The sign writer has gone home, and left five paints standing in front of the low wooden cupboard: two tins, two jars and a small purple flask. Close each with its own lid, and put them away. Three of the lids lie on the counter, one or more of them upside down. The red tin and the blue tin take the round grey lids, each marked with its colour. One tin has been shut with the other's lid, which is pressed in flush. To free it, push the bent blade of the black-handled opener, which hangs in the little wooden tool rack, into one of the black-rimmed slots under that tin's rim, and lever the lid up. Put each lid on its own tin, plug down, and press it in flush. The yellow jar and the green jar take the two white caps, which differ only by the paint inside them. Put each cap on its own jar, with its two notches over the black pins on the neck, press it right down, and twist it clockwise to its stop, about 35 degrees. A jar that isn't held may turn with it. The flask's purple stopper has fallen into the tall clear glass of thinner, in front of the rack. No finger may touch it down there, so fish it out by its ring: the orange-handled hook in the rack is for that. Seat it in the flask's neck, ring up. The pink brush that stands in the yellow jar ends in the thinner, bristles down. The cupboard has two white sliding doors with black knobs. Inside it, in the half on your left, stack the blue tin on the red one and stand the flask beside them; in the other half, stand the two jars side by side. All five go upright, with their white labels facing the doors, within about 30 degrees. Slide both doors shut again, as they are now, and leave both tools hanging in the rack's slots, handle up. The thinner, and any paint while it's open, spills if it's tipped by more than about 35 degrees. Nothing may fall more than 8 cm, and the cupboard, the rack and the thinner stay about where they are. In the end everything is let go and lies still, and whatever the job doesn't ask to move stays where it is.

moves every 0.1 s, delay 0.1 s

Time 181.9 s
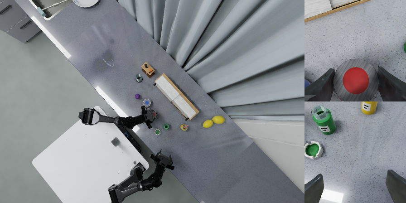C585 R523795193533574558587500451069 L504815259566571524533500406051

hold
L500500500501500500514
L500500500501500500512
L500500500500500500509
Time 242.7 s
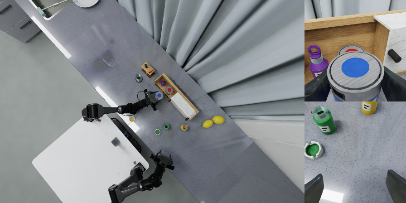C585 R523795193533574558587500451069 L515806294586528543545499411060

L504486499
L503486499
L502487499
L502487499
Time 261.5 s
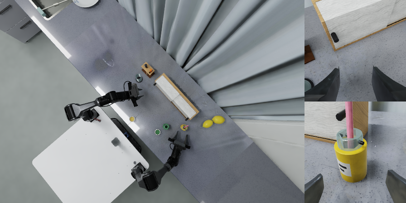C585 R557817224537528589592502461069 L483793296573565521527500404039

R497486502502498497500
R498490501
R499495501
hold
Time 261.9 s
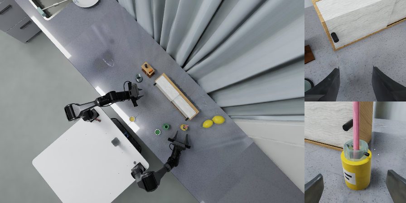C585 R556814225535525590593500464069 L483793296573565521527500404039

hold
hold
R509507510500502499500
R518514519500503498500
R519517522500503498500
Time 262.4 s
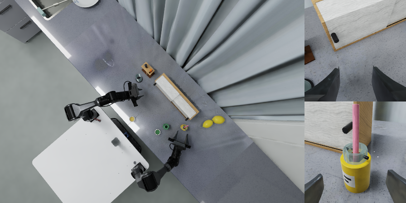C585 R557813227536524590593499463069 L483792296573565521527500404039

R516519520499503500500
R511516517
R509514515
R504511510499500501500
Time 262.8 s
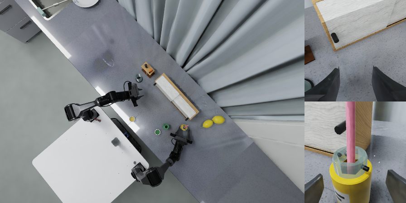C585 R561818234537523590593499462069 L483792296573565521527500404039

R499509505499499502500
R498506501
R498504500
R498504500
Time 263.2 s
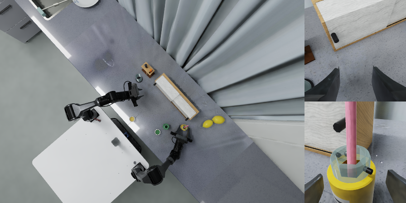C585 R562819236537523590593500462069 L483792296573565521527500404039

R498505500
R498505500
R498505500
R499504500
R499504500
R499503500
R499502500
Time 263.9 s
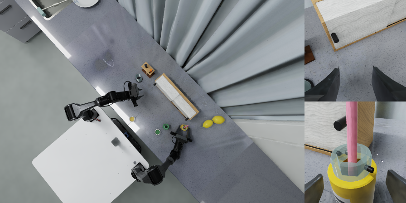C585 R561820236536524590593500463069 L483792296573565521527500404039

R500502500500500500460
R500501500500500500460
R500501500500500500460
R500500500500500500460
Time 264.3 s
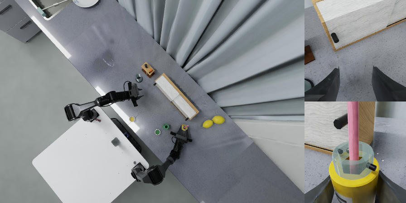C585 R561820236536524590593500463044 L483792296573565521527500404039

R500500500500500500460
R500500500500500500460
R497483501
R493467502500499500490
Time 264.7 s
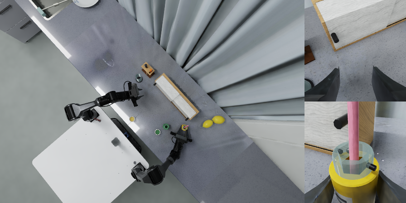C585 R561820236536524590593500463044 L483792296573565521527500404039

R480460509500498500490
R469453516502496499490
R462453522504496499490
R460456523504497500490
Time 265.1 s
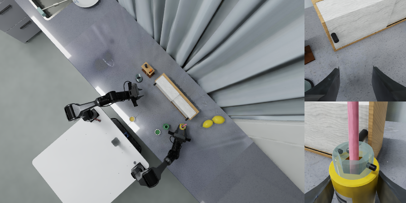C585 R554812239533527590594501465044 L483792296573565521527500404039

R462463522503498499490
R465468520503499499490
R473474516503500498490
R473479517503500499490
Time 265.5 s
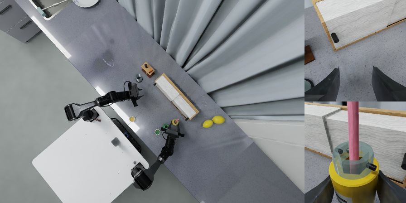C585 R540803247528527592596500470044 L483792296573565521527500404039

R472481519503499499490
R474483518503499499490
R473485522503499498490
R473487526503499498490
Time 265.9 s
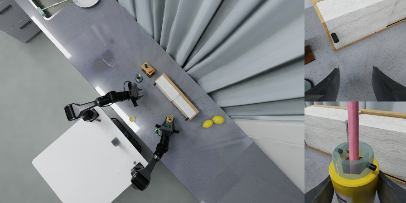C585 R530802253526527593596501472044 L483792296573565521527500404039

R477488524503499498490
R477491526504498498490
R476494530504498498490
R479495528504498498490
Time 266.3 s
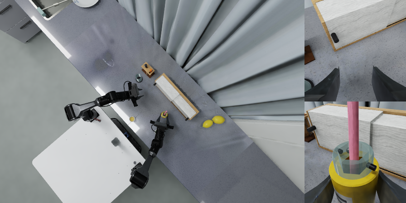C585 R521803261525527593597501474044 L483792296573565521527500404039

R477495529505498498490
R474495531506497498490
R477492529507497497490
R477494529507497497490
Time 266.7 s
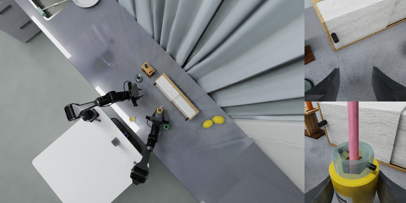C585 R513808269522529593597502476044 L483792296573565521527500404039

R475495530507497496490
R477492527508497496490
R479493525508497497490
R480492523508497497490
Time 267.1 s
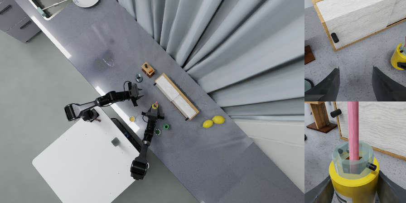C585 R504815277520530593598502478044 L483792296573565521527500404039

R483490522508497496490
R486487519509498496490
R491486514509498496490
R495486510508498497490
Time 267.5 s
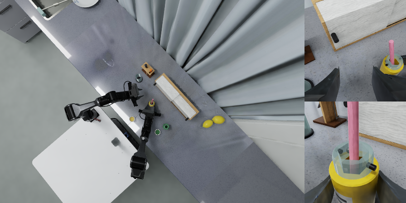C585 R499820282519529594598502480044 L483792296573565521527500404039

R497489507506498497490
R497492506505498497490
R497494506504498497490
R497497505503498497490
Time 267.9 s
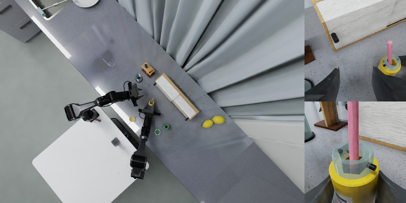C585 R499820283519526595598502480044 L483792296573565521527500404039

R497499504502499498490
R498500504
R497500503
R498500503
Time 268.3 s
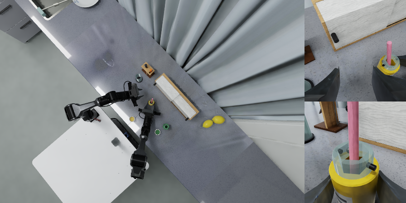C585 R499820284520524595598501480044 L483792296573565521527500404039

R498500502
R498500502
R497500502
R497500502
R498500502
R498500502
R498500501
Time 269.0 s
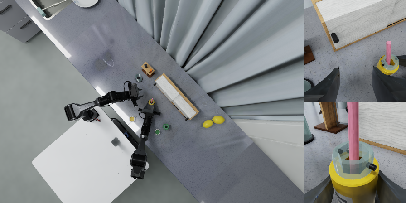C585 R499820284519523595598501480044 L483792296573565521527500404039

hold
hold
hold
hold
